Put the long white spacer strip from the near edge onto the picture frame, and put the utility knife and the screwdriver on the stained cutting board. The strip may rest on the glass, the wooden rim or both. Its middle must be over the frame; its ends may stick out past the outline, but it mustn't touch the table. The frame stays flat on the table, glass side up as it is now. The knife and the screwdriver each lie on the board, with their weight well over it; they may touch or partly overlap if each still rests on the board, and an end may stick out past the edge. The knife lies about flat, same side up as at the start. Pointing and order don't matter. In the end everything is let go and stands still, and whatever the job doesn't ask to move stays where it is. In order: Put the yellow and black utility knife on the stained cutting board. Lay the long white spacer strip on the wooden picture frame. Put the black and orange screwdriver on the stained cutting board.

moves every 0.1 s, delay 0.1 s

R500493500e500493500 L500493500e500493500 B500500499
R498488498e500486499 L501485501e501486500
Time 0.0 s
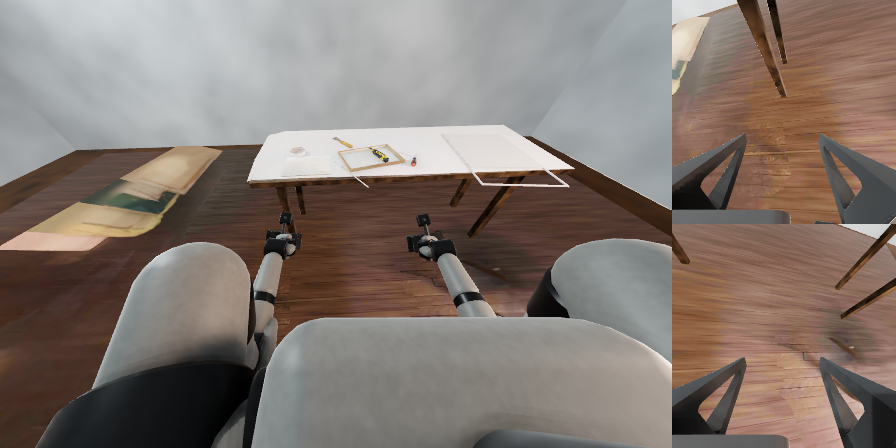C546 R587654381515568572597476501089e574596266 L441651383487566574598519500089e453597266

R498482498e500480499 L501479501e501480500
R499480499e500478499 L500477501e500478500
R500478499e500478500 L500477500e500478500
R500479499e500478499 L500477500e500478500
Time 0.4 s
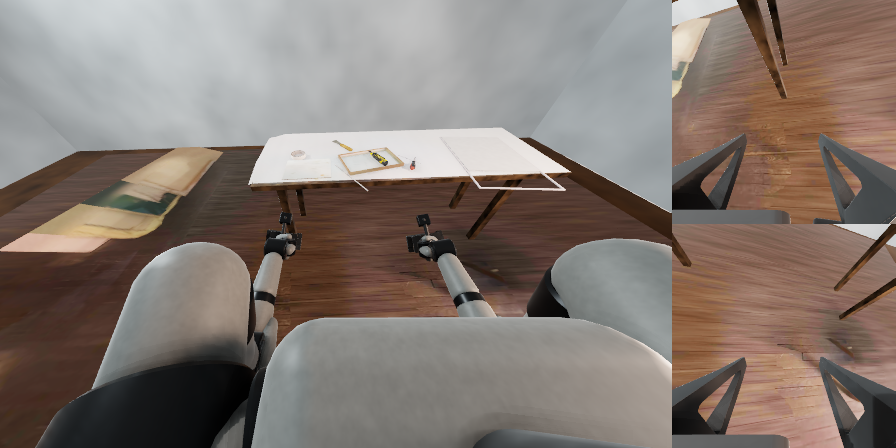C546 R587654381515568572597476501089e574597266 L441651383487566574598519500089e453598266

R499478499e500478500 L501476501e500478500
R499478500e500477500 L501477501e500478500
R500478500e500477500 L501477501e501477500
R500477500e500477500 L501476501e501477500
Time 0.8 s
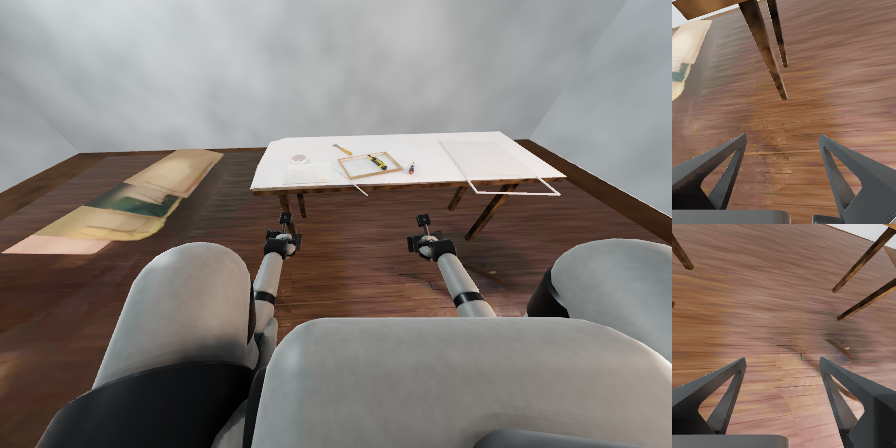C546 R587654381515568572597476501089e574598266 L441651383487566574598519500089e453598266

R500478499e500477499 L501477500e500477500
R500483499e500482499 L500481500e500482500
R499490499e500489500 L501488501e500489500
R499495499e500494500 L502494501e501494500
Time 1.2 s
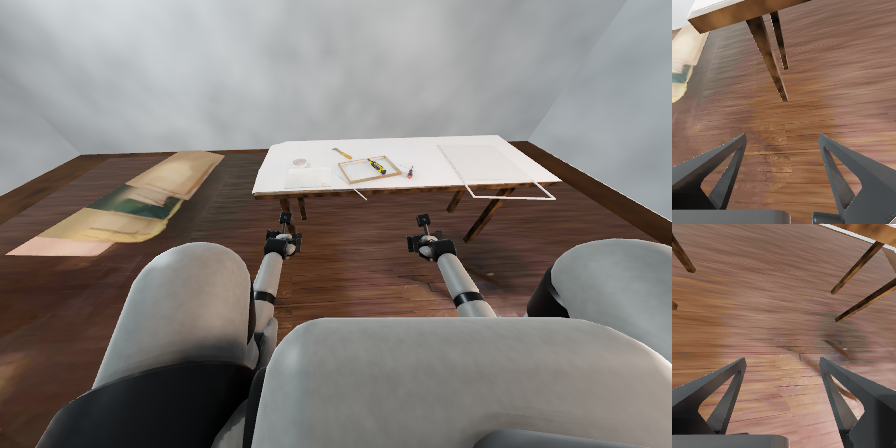C546 R587654382515567572597476501089e574598266 L441651383487566574598519500089e453598266

R499497499e499496500 L501497500e501496500
R500498499e499496500 L501497500e501496500
Re500496500 L501497501e501496500
L501497501
L501498500
R500498500 L500498500
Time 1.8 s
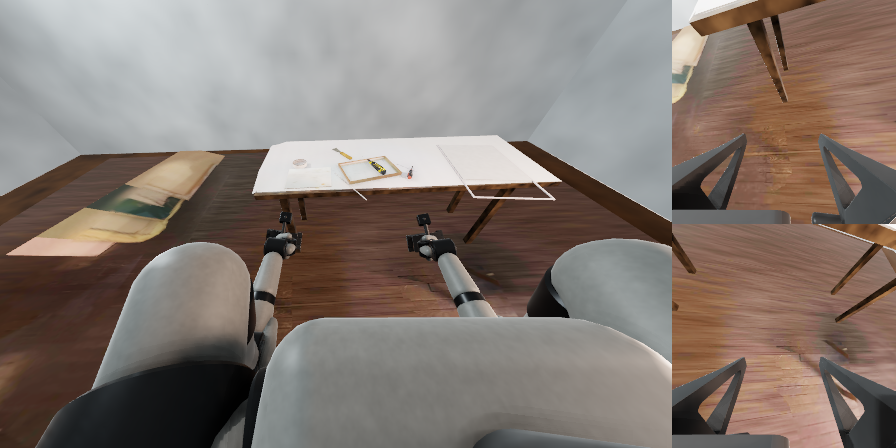C546 R587654381515567572597477501089e574597266 L441650383487566574598519500089e453598266

L500498500
L500498500
hold
L500498500
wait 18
R497491497495498500500 L492492498501498501500
R495484495490496500500 L483485496503497502500
R492472494486493501500 L470476494504494503500
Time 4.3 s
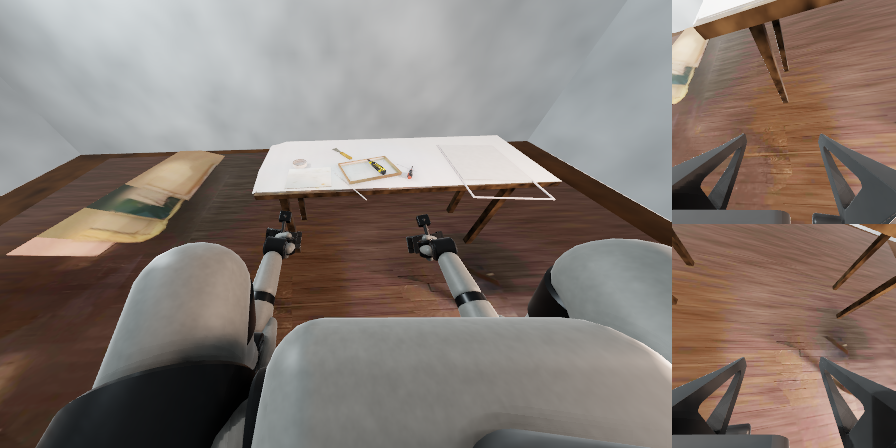C546 R586654378514574566597477505089e577595268 L439647384485564576598520502089e452598265

R491462495482492502500 L463475490504493504500
R490454495479491501492 L459469489506492505500
R489452493477490501492 L456467487506491505500e501503486
R489450493477489501492 L455466486506491505500e504503489
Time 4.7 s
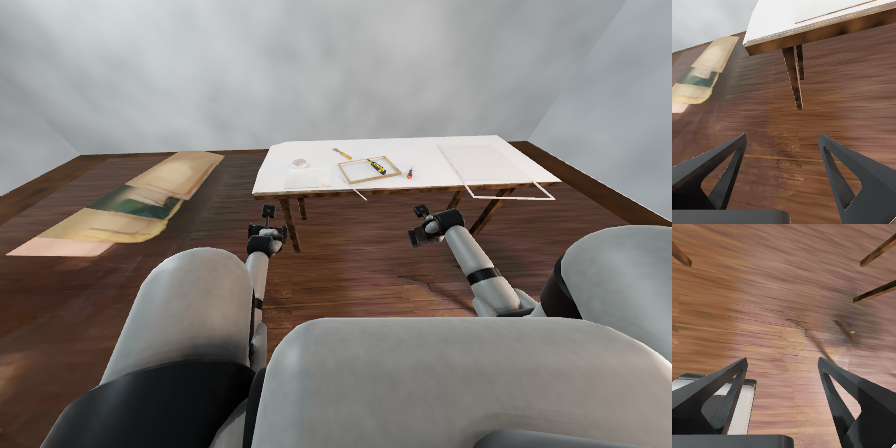C546 R580640373505592539596485524081e585584277 L422634380472556578595527515089e450598261

R492449493476490501500 L457467488506491504500
R496456493479492500495 L460468489506492504500
R498458496483493500500 L457465488506492505500
R503467500488496499500 L457464488506492505500
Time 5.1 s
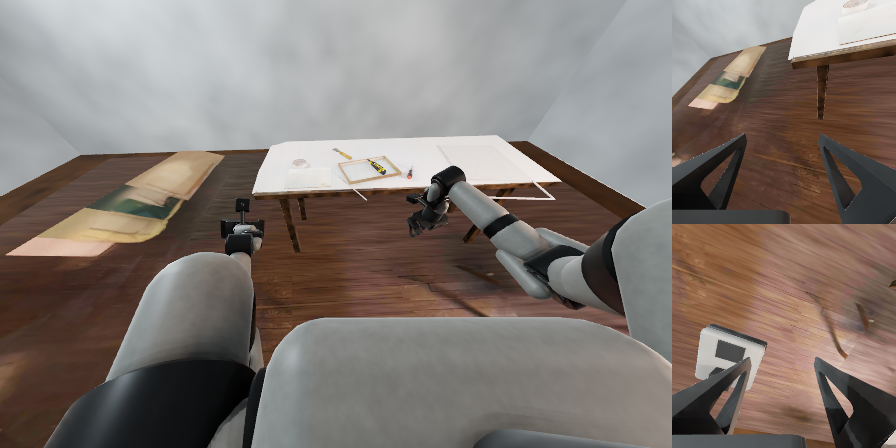C546 R575626368500600507591497541075e592562292 L403619375458546578590531529089e449599258

R501473502492498500500 L456465488506491504500
R498484503497499501500 L462469491506492504500e502498504
R497494502 L468472493505494504500e503498506
R498499500e499488502 L479477497505496502500
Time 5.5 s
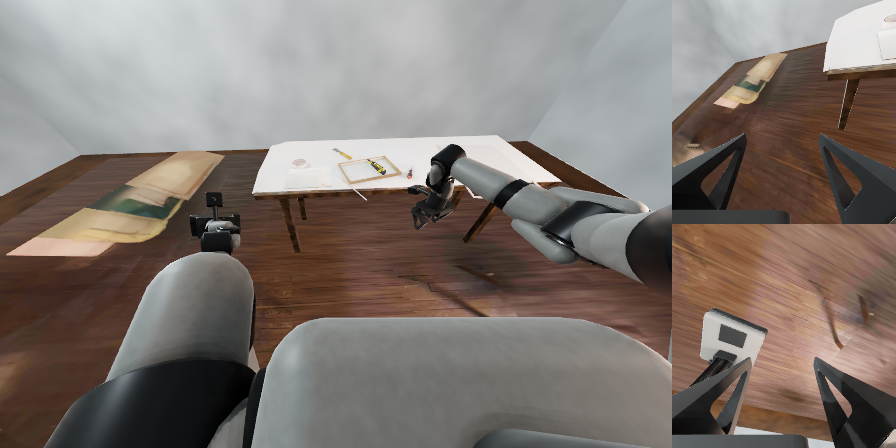C546 R576619368501600501590499543075e592548298 L387608369447539575584535542089e448598258

R497499500e499486503 L485482499504497501500
R500496504 L494490501
R503493507 L498494501
R501497503 L500497501
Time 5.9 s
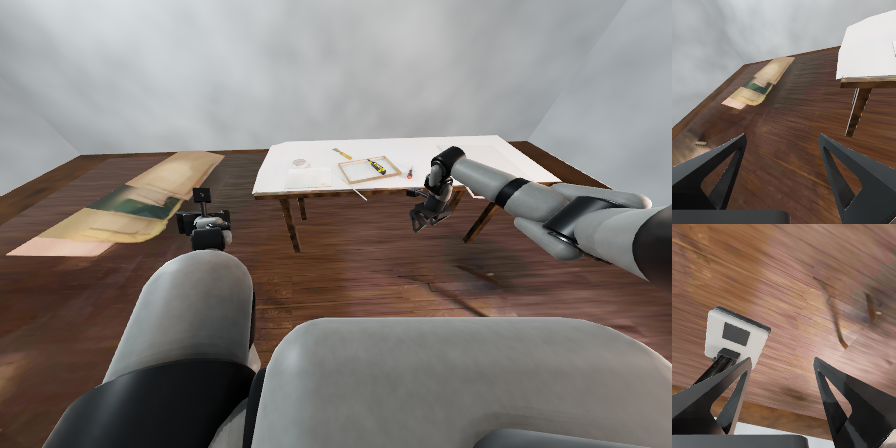C546 R575620367499600499590501543075e592546298 L383604369444536575582534545089e448598259

L500498501
L500497501
L500498501
L499498501
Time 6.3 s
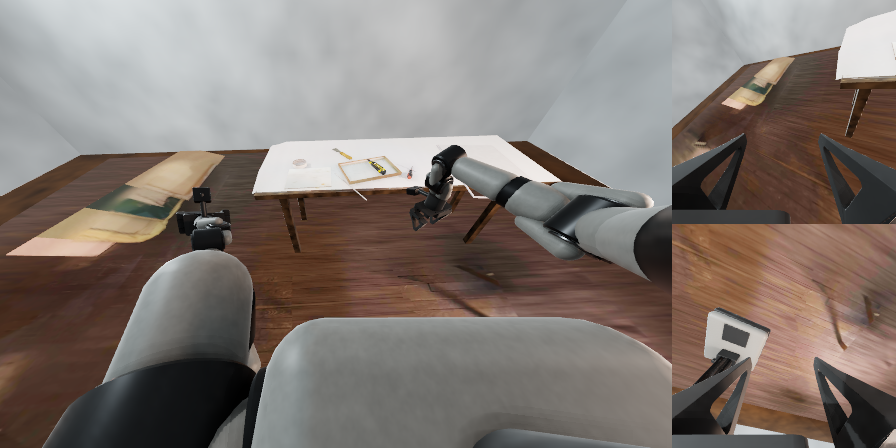C546 R575620368499600500590501543075e592546298 L383604369444536575582534545089e448598259

L499498501
L500498501
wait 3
B505500500
B510500500
B515500500
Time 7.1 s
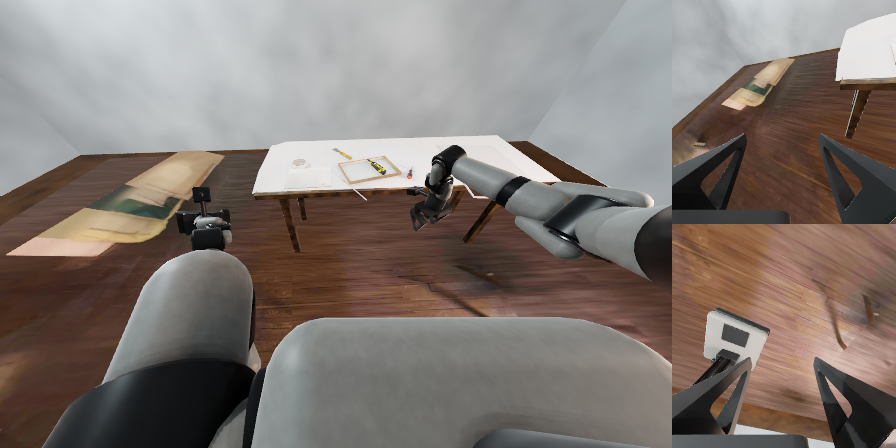C546 R575620368499600500590501543075e592546299 L383604369444535575582534545089e448598260

B518501500
B519501501
B519501501
B519501501
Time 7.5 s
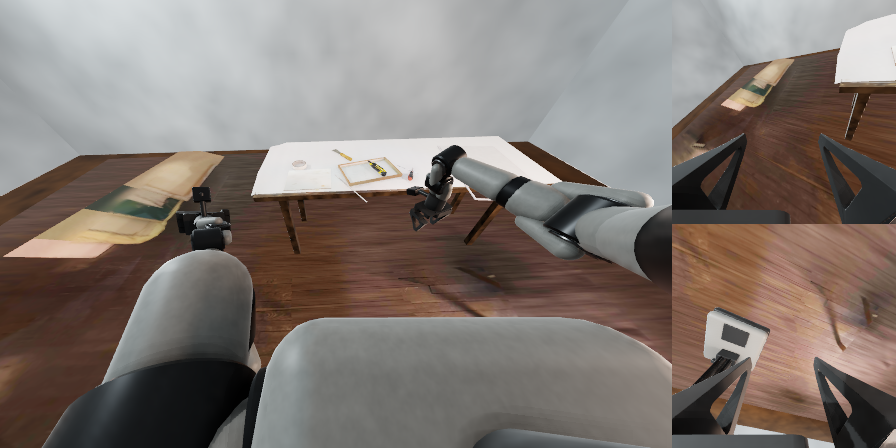C546 R575620368499600500590501543075e592546298 L383604369444535575582534545089e448598259

B519501500
B519502500
B519502501
B519502501
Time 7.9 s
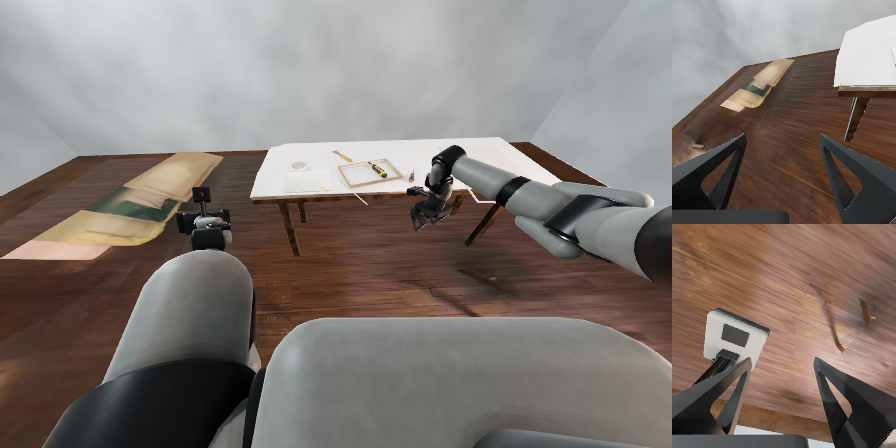C546 R575620368499600500590501543075e592546298 L383604369444535575582534545089e448598259

B519502501
B518502501
B518502501
B518502501
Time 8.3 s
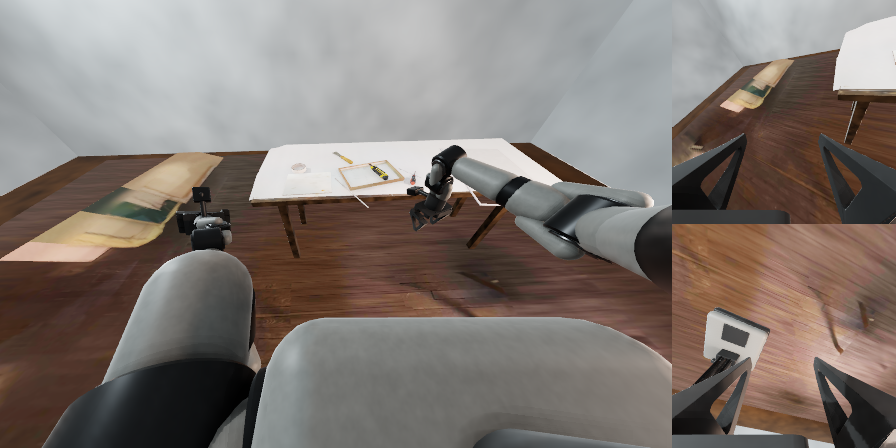C546 R575620368499600500590501543075e592546298 L383604369444535575582534545089e448598259

B519502501
B519502501
B519502501
B519502501
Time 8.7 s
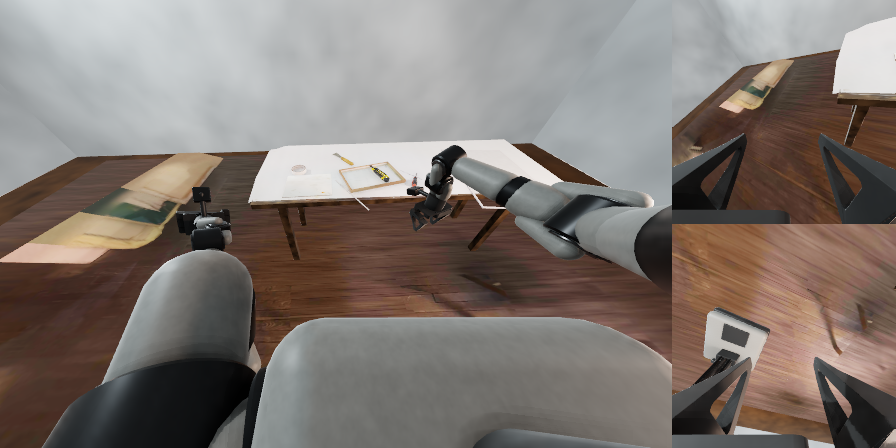C546 R575620368499600500590501543075e592546298 L383604369444535575582534545089e448598259

L500498500 B519502501
B519502500
L500498500 B519502501
B519502501
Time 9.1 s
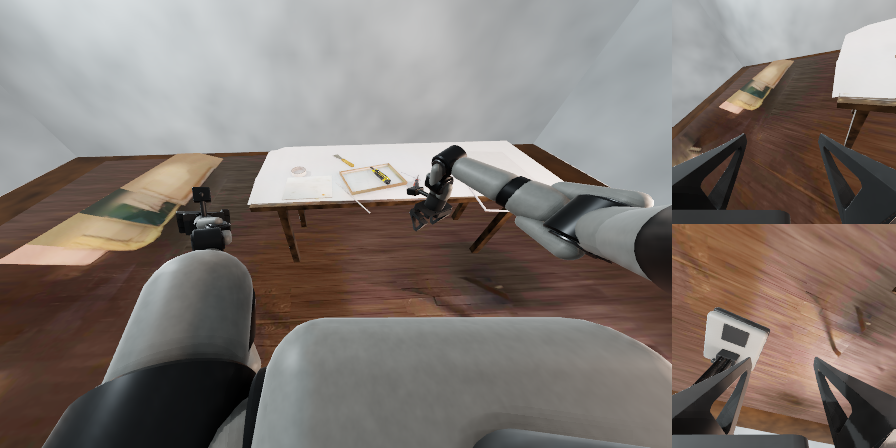C546 R575620368499600500590501543075e592546298 L383604369444535575582534545089e448598259

B519502501
B519502501
B519502501
B519502501
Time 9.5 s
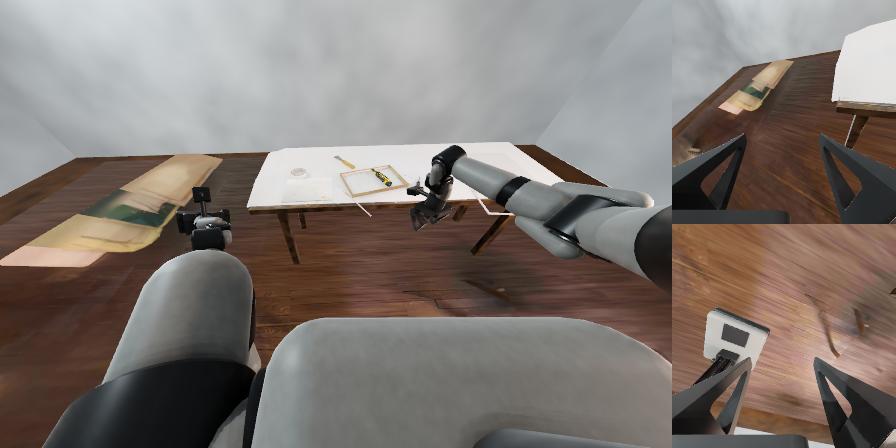C546 R575620368499600500590501543075e592546298 L383604369444535575582534545089e448598259

B519502501
B518502501
B518502501
B518502501
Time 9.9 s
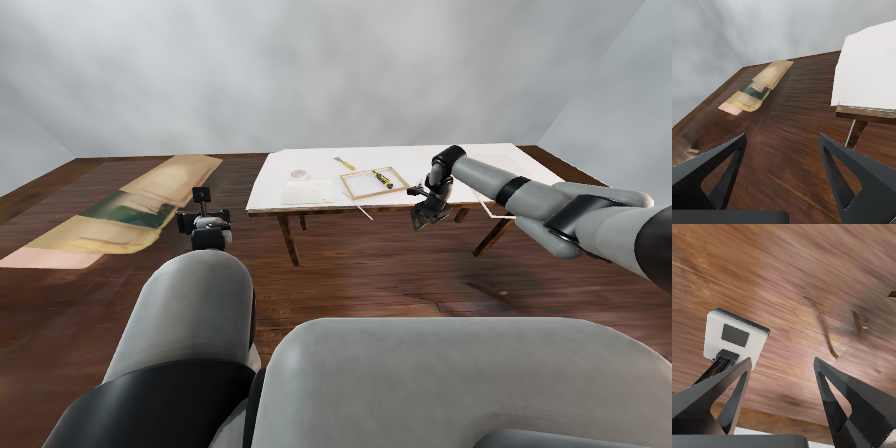C546 R575620368499600500590501543075e592546298 L383604369444535575582534545089e448598259

B519502501
B519502500
B519502500
B519502501
